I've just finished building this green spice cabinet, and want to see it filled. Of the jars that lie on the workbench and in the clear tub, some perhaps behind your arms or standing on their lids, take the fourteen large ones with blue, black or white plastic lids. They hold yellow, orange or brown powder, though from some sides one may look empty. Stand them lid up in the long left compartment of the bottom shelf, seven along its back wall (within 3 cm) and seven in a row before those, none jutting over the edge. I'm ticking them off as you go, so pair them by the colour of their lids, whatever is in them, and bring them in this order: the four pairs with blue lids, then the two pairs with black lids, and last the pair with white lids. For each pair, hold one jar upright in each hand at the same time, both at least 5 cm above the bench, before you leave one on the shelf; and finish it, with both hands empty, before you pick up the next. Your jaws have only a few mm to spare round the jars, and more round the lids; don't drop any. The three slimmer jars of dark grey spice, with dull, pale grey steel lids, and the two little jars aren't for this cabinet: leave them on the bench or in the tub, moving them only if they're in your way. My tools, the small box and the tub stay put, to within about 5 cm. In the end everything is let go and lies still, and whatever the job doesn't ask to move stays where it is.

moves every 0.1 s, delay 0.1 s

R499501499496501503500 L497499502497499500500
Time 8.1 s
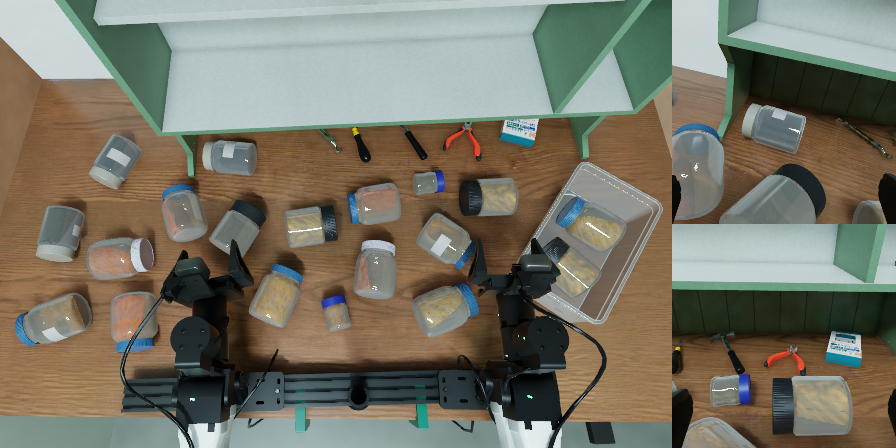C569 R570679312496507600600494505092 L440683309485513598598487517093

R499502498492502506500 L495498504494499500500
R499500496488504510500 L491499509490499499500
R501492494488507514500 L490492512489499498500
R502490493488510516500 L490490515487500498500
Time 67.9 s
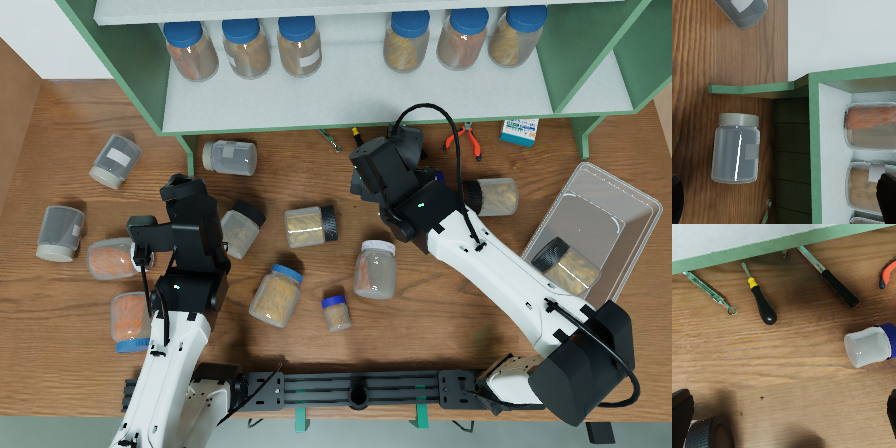C569 R518676342497574568599512492092 L432670329457548576500415553091

R474523473488507503500 L479536461497486476500
R473523473488507503500 L481537461497486476500
R473524472487507503500 L483538461497486475500
R472524472486507503500 L484538461497486475500
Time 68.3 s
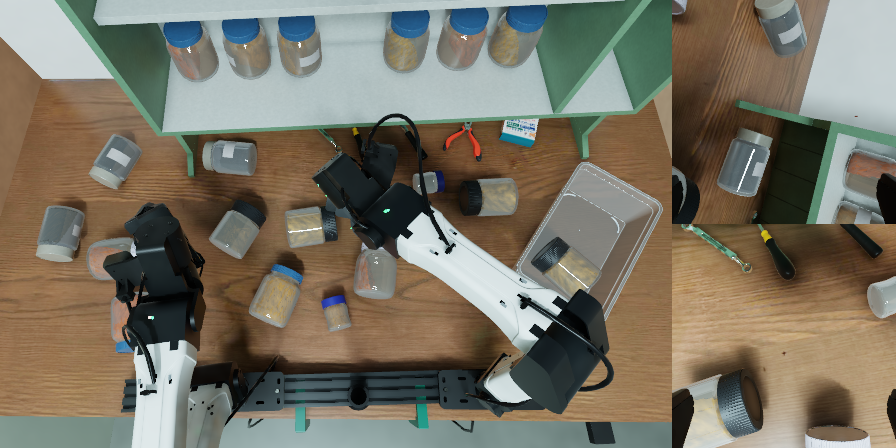C569 R507679333497581559599512489092 L423672317456556571473417549091

R472524471486507503500 L486538462497487474500
R472525470486507503500 L488537462497487474500
R472526469485506502500 L491537463498487474500
R472526469485506502500 L493534465499487475500
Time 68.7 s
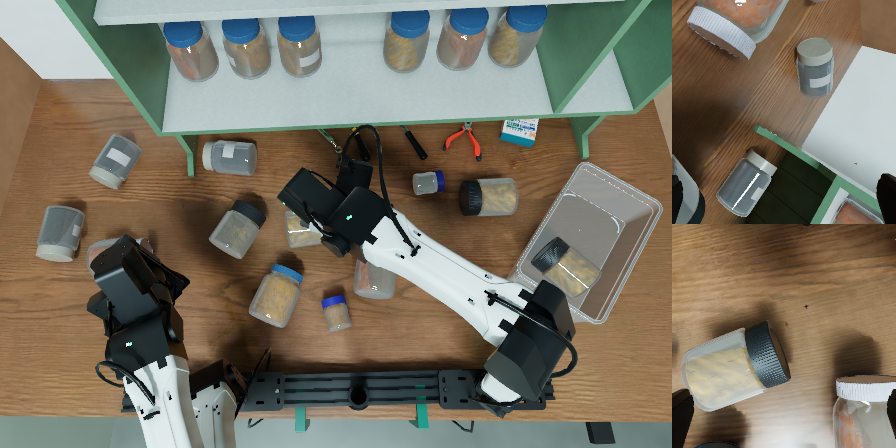C569 R496682324496587549598513485092 L414677305458566563446426541091

R472526469485506501500 L494533466499488475500
R473526468485506501500 L495532467500488475500
R473526468484507501500 L495529468501488475500
R473526467484507500500 L496527470501489475500
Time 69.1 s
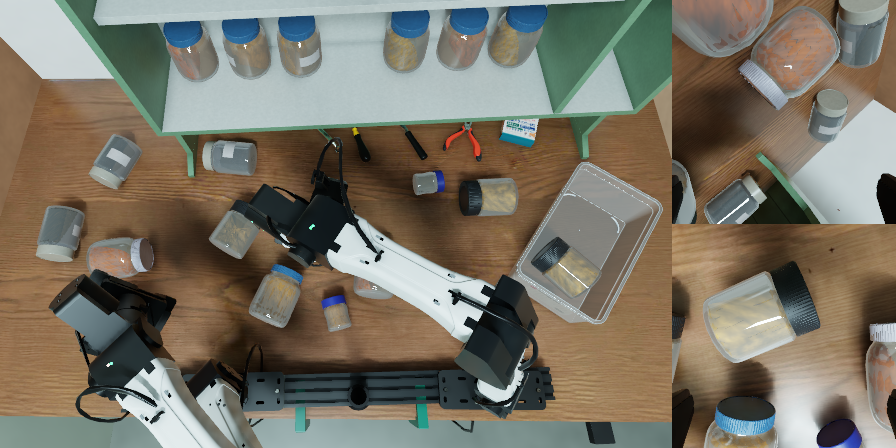C569 R485685315494592538597514481092 L407682293462574555424440527091

R473526467484507500500 L496524472502489476500
R474527467483506500500 L496520475503490478500
R474527466482506500500 L496520475504490478500
R477527468482506499500 L497520476504489478500
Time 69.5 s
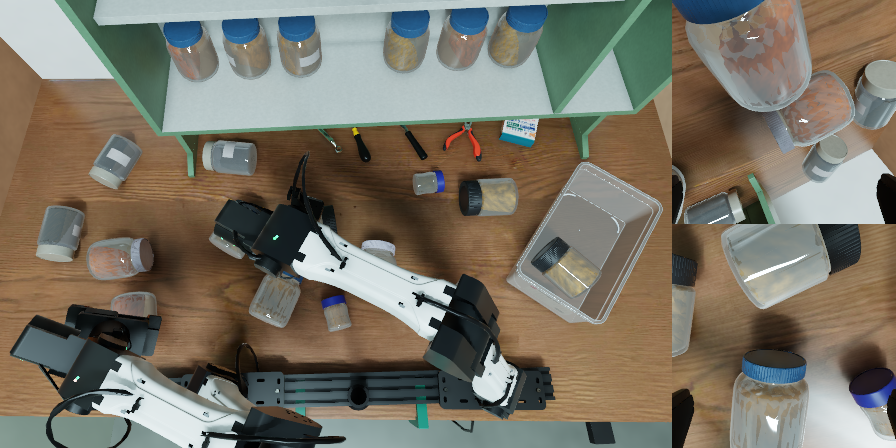C569 R474688306492596526596515477092 L402687282470581550409460511091

R478528469483506499500 L497519477504489478500
R482527472484506498500 L499518481505490479500
R486526474484506497500 L499518484505490480500
R491525478485506497500 L502517487505490482500
